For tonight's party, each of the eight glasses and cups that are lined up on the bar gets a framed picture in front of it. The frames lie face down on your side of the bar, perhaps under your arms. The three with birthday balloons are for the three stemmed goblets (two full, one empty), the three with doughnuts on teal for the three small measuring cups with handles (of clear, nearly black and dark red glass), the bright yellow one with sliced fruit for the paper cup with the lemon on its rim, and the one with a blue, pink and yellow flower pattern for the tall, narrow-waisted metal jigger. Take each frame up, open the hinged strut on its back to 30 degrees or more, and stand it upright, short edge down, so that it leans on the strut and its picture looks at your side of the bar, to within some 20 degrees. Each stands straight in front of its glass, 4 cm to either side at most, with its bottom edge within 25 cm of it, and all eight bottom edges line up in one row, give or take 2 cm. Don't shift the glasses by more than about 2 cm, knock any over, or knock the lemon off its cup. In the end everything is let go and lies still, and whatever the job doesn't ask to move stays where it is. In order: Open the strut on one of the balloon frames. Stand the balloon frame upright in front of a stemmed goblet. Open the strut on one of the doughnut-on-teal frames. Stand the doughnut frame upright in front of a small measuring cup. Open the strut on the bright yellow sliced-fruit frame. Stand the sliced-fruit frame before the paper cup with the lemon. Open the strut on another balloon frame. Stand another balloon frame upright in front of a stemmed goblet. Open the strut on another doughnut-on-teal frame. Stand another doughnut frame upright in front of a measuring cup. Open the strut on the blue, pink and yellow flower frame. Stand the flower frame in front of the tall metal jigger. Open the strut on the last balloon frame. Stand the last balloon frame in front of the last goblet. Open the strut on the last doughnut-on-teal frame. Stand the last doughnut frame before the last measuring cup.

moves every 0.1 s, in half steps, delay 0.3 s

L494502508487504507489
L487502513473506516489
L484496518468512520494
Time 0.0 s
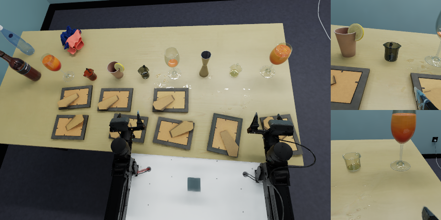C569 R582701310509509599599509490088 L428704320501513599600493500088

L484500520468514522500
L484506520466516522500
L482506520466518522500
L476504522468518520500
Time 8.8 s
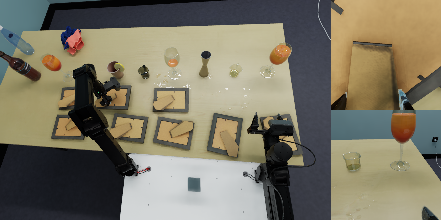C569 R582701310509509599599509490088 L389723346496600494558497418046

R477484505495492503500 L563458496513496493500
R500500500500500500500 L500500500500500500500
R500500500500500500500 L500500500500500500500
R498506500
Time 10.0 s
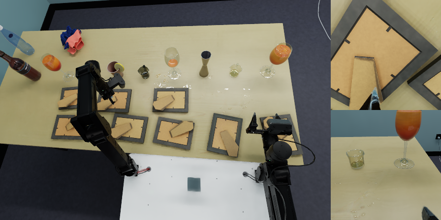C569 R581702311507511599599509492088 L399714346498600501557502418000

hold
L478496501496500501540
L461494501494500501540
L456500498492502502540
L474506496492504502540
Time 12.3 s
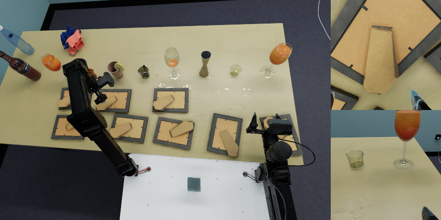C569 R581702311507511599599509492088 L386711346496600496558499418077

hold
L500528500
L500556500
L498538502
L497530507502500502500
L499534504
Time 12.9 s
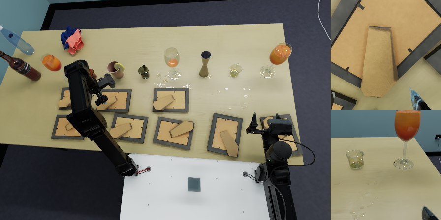C569 R581702311507511599599509492088 L386716345497600494557497418077

L500540500
L498524502
L499518504
L498520502
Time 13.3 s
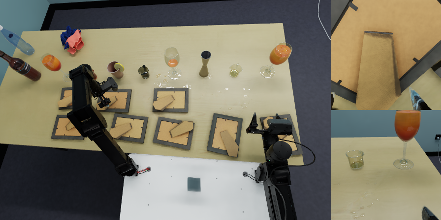C569 R581702311507511599599509492088 L386723345496600494557497418077

L500522500
L500518502
L498516502
L498516502
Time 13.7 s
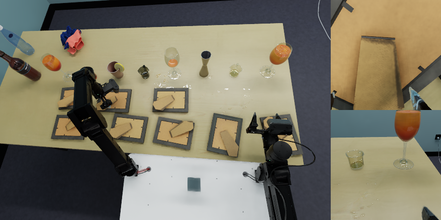C569 R581702311507511599599509492088 L386728345496600494557497418077

L500516502
L500514500
L500512502
L500510502
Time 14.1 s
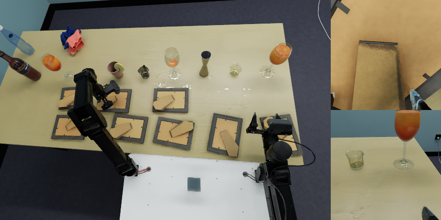C569 R581702311507511599599509492088 L386731345496600494557498418077

L502510502
L502510502
L502510502
L500510502
L500510502
L502510502
L502510502
L502510502
L500510502
L500510502
L502510502
L502510502500500498460
L502508502500500498460
L503506497497500497460
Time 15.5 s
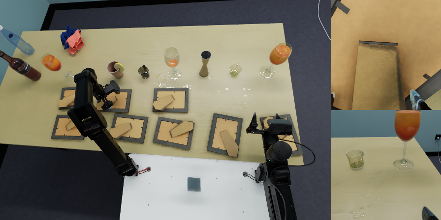C569 R581702311507511599599509492088 L386731345495600495557498418077

L502502498500498498460
L503500497500500498460
L504502499500500498460
L504502499
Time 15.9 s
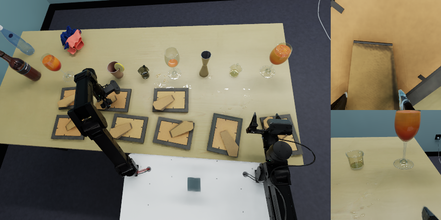C569 R581702311507511599599509492088 L386731345495600495557498418052

L503502497
L503502497
L503502497
L504502499
L504502499
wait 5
R477484505495492503500 L504476499
R453470509491484506500 L502450500
R441464511492480508500 L504440501
R441472511492482510500 L501442506504500501490
R439476512492482510500 L511446504508498500490
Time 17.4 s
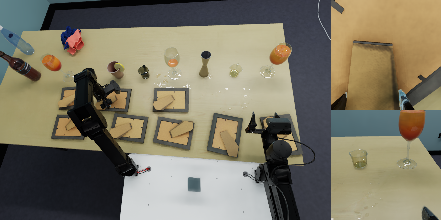C569 R578699311503513599599510496088 L387729345497600493557496418052

R439474512496482509500 L520444506512498497490
R439472512498484511500 L532440507515498494490
R437472510498484511500 L542442505517498492490
R437470510500484510500 L554444502520498489490
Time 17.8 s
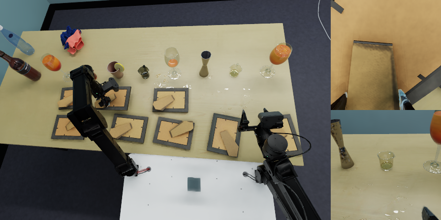C569 R565694314488518598598515509088 L389722344500600494557495418052

R437470510500486510500 L559450499522498487490
R437470510500486510500 L564458500523498484490
R437470510498486511500 L566462503525498482490
R434472509498486511500 L569466505524498480490
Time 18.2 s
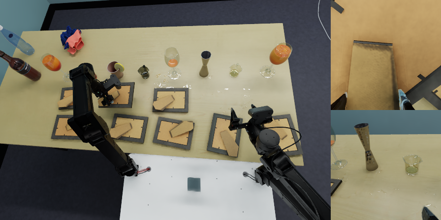C569 R554689315477519595596520519088 L397714344507600501557497418052

R434472507500488510500 L569468507526498480490
R436474506500488508500 L571470506528498479490
R436472508500488510500 L572470508528498477490
R434472509500488510500 L572468510528498477490
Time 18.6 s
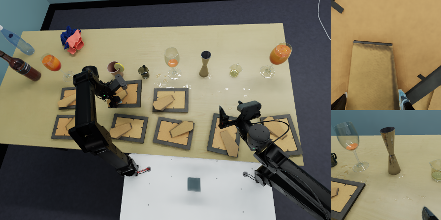C569 R539684318465519592592526530088 L412709341521597513557498418052

R434472507500488510500 L574468510527498475490
R436472506500488510500 L574466508529498475490
R436472506498488511500 L574466508529500475490
R433474505498488511500 L574464510529500475490
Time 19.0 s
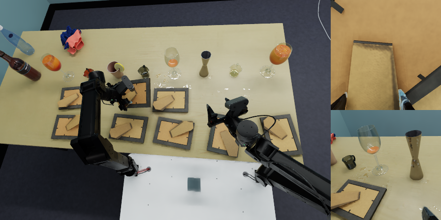C569 R526680319456518588587531538088 L426707339535591524557500418052

R431474505500488510500 L574462512529500473490
R431476505500488508500 L574460512528500471490
R431476505500488508500 L576458511530500471490
R430478506500488510500 L576458509530502471490
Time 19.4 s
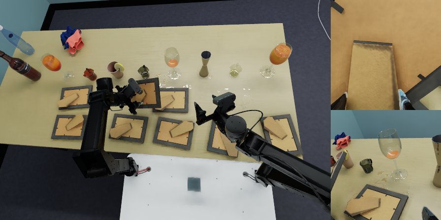C569 R513675321448516584582536544088 L441705336548581534557502418052

R430480508500488510500 L576454509530502471490
R433488513500490508500 L576452509530502471490
R440494518499492506500 L572450508528504471490
R461498511499494504500 L546454514524502478490
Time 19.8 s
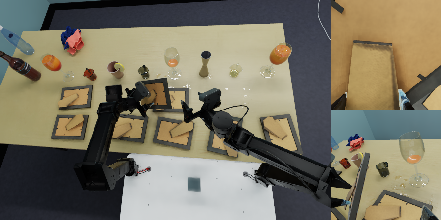C569 R500672323442514580577540549088 L455703334561567543556502417052

R470504513 L520460518518500488490
R471508519 L504466518513498495490
R477510517 L501470514512498497490
R483506514 L501470514512498497490
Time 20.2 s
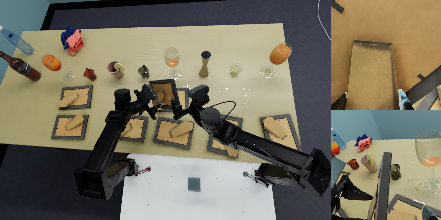C569 R490672326438513578574542552088 L466700333570554546554501416052

R485502514 L501472514512498497490
R486504511 L502474516512500499490
R490502509 L501478512510500500490
R490500509 L500484508508500498490
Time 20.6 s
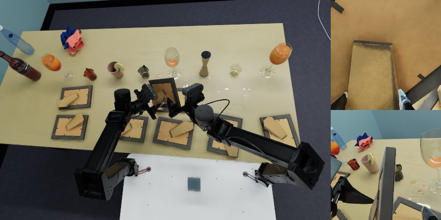C569 R485674329438513577574543552088 L466699333570553547555502417052

R490500509 L499492506
R490502509 L500494502
R492502508
R495500503
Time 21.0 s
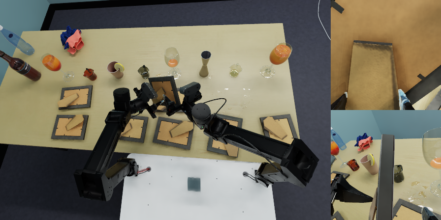C569 R483676331438513577574543552088 L466697335570551550555505417052

hold
R500494500
R500496500
hold
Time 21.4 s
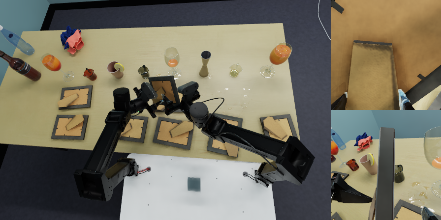C569 R482677332438513577574543552088 L466696335571550550555505417052

R504494501500500502460
R509490502500500500460
R511488502500500500460
R508490500500500500460
R506496499500500500460
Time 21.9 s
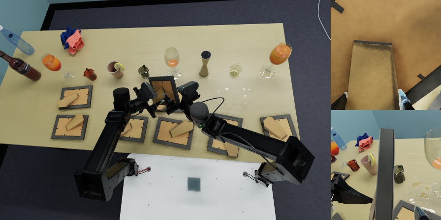C569 R482676333438513577574543552064 L466696335571550550555505417052

R504498499500498498476
R499498496500496500488
R497498495500498500488
R499498494500498500488 L496498499491496516490
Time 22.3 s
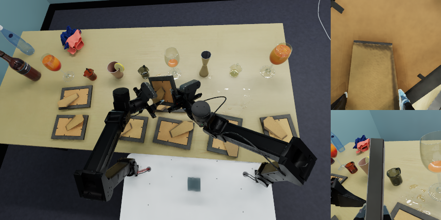C569 R483675334439512578574543552013 L466696335571550550555505417052

R499498494 L488496494482494529490
R497500495 L484496491477492536490
R495504495 L481500490475492536490
R495504495 L481500490475492536490
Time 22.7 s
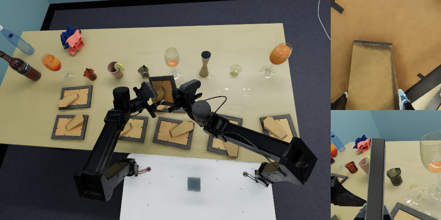C569 R484674334439512578574542552013 L466695335568555549555505417052

R495504495 L483500489475492536490
R495504495 L483498489477492534490
R495502495 L484498491479492534490
R495502495 L486500493483494526490
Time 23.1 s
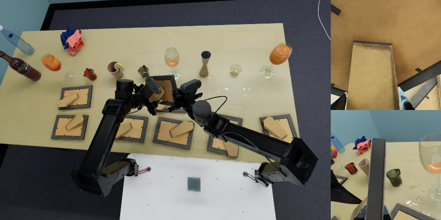C569 R484674334439512578574542552013 L464692333552575541556506418052

R495502495 L486500493483494524490
R495500497 L488498494481494527490
R495500497 L488498494485494524490
R495500497 L491502496491496514490
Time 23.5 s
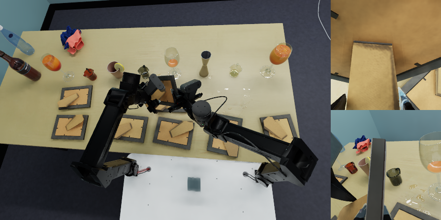C569 R484674334439512578574543551013 L463690332536587533557507418052

R495498497 L493506497495498507490
R497498497 L496506499
R498498498 L496506499
L496506501
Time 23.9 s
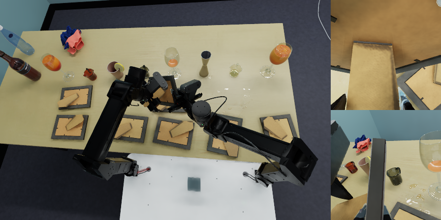C569 R484675333439513578574543551013 L462689331526592528558508419052

L496506501
L496504501
R500496498 L496504501
R500496498 L496502501
R500496498
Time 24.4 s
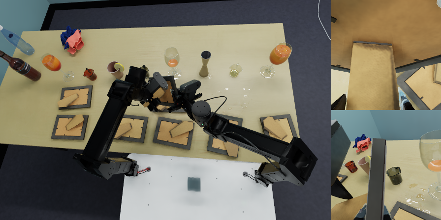C569 R484675333439513578574542552013 L462689331525593527558508419052

R500496500
R500496500
R500496500
R500496500 L498500500500500502531
R500496500 L498500500500500502531
R503496503 L500500500500498500525
R521494520500516502490 L501502496498498498506
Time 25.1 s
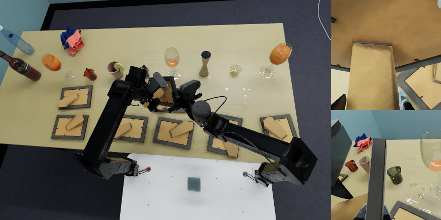C569 R483675333438513577574542553013 L462689331525593527558508419055

R526496525500520502490 L503502493
R519496518500514502490 L503502493
R513496511500510502490 L501502494
R505496505 L498490490
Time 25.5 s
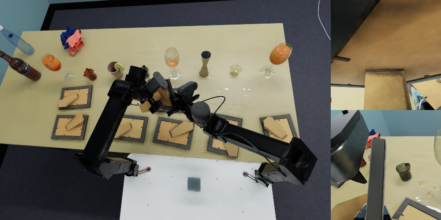C569 R481675331433513574571542556013 L461689332524593528557510419082

R502496502 L495476489
L493468489
L491470488
R528502498494512499490 L491476488
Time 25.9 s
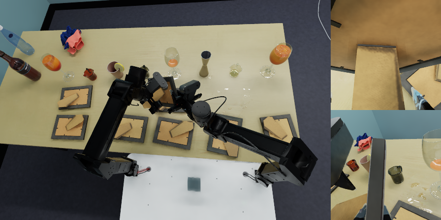C569 R483675333438513577574542553013 L461688331524593527558509419082

R559506497485524499490 L491476490
R579510496481532498490 L494480493
R581516494479532497490 L496484493
R581520494476532495490 L497490495
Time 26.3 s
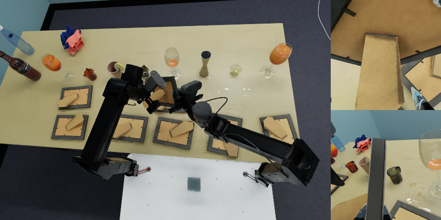C569 R486674332441513579575544549013 L460683329524593527559509419082

R580520492477532497490 L497494497
R580522492477532497490 L500496498
R583522493479532497490 L500496498
R584522491479532497490 L500496498
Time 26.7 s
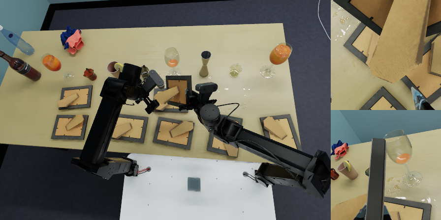C569 R501673331458522588583549527013 L459681328524593527559508419082

R584520491479534497490
R584518491479534497490
R584516491479534497490
R586514489481534498490
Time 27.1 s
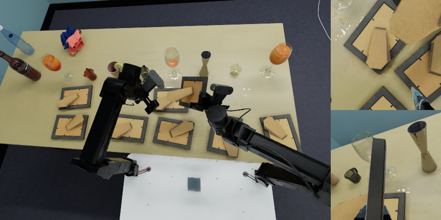C569 R515674329474532591585552506013 L459680328524593527558508419082

R587514486481536496490
R587514486481536496490
R589514486483536496490
R589514484482536494490
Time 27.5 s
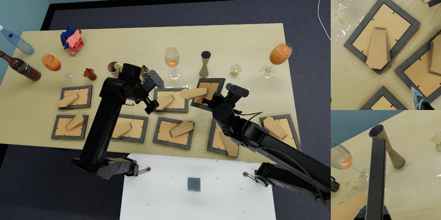C569 R530675327492542590583553483013 L459680328524593527558509419082

R589512484480536494490
R590512481480536494490
R592512479480538492490
R591512477480538492490
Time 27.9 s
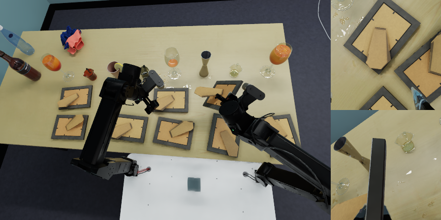C569 R544676325509551585576551461013 L459680328524593527558509419082

R591512477482538492490
R591512475479538490490
R588510474479538490490
R588510472477538491490
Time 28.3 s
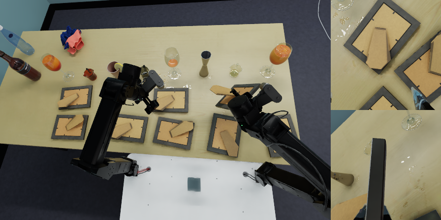C569 R559676322526560575564547440013 L459680328524593527558509419082

R587512470475538491490
R585512468476538493490
R583512467474538494490
R582510465474538494490
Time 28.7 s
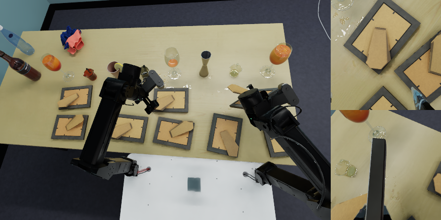C569 R572676320541566563550542424013 L459680328524593527558509419082

R582510463472538494490
R580510465470538495490
R576508466470540495490
R568508474466538493490
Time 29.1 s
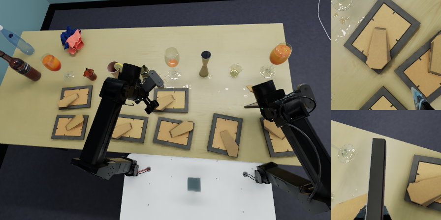C569 R589677316556572541526532409013 L459680328524593527558509419082

R560508482464536494490
R539518508466522495490
R520524526470508496490
R508526537473500498490
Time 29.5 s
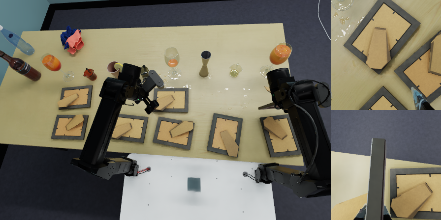C569 R602677314563576516501520402013 L459680328524593527558509419082

R508524537473500498490
R509528529474500496490
R510532516474498496490
R509522502479498497490
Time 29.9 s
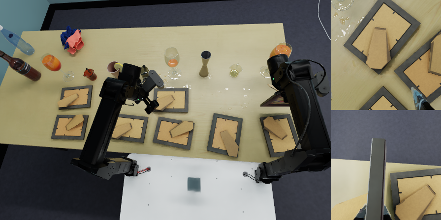C569 R605681322564577505495510401013 L459680328524593527558509419082

R510520498481500496490
R509520494483500496490
R508524492483498496490
R508518488483498496490
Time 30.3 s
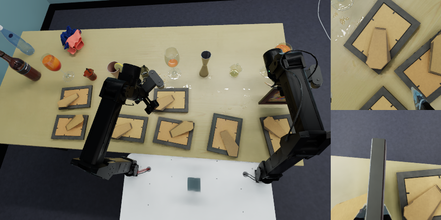C569 R606686330563577499495503400013 L459680328524593527558509419082

R507518484483500496490
R506518480485500495490
R508518480485500495490
R508518480487500495490
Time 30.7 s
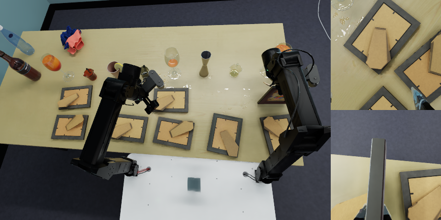C569 R606689332563577498495502400013 L459680328524593527558509419082

R508512480487500495490
R508506480487500497490
R506506480487500497490
R506506480487498497490
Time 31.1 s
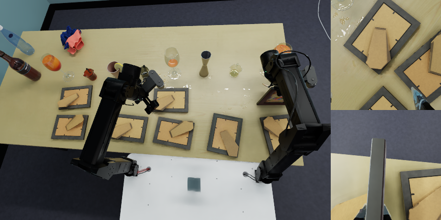C569 R606693332563577497495501400013 L459680328524593527558509419082

R506506480485500497490
R506506480485500497490
R506506480487500497490
R504504483489498496490
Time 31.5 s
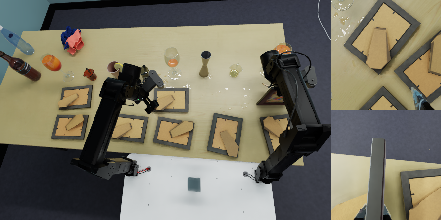C569 R606693332564577498495501400013 L459680328524593527558509419082

R501504487489498498490
R498504490492498502490
R497504495
R497504497
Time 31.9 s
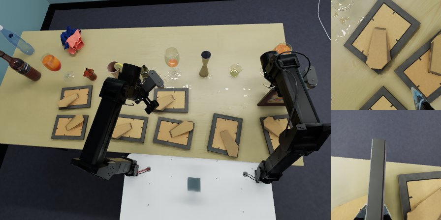C569 R607693331565575495495499400013 L459680328524593527558509419082

R497504497
R495504497
R496504499
R498504498
R498504498
R498504498
R496504499
R496504499
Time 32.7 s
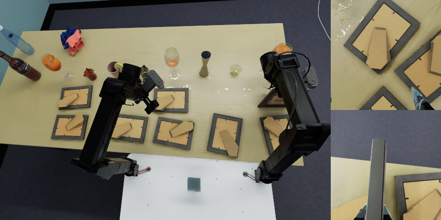C569 R607693330566575494495497400013 L459680328524593527558509419082

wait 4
R498500498498502502540 L507524513491500506500
R498496498498502502540 L514548524485502514500
R508486519505500495530 L515568529480500519500
R515476540512500489510 L513568528480500519500
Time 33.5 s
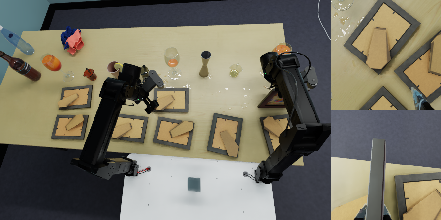C569 R607693330564576493495495400017 L459680328524593527558508419082

R515478548512500489500 L513562528480500519500
R517478545509502488500 L512560526480500519500
R517478545509502488500 L511556522482498519500
R518478543511502487500 L508554519485498516500
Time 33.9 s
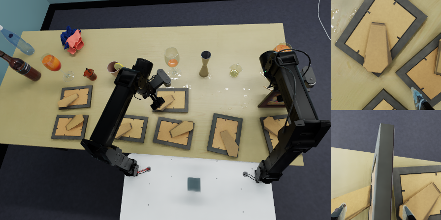C569 R605695331561579490496491401051 L462692334515598515556504417082

R517462539517500486500 L507548515487500515500
R518446535523500484500 L507544515487500515500
R519434530527502484500 L505534511489500513500
R518434527527502482500 L501526506492498510500
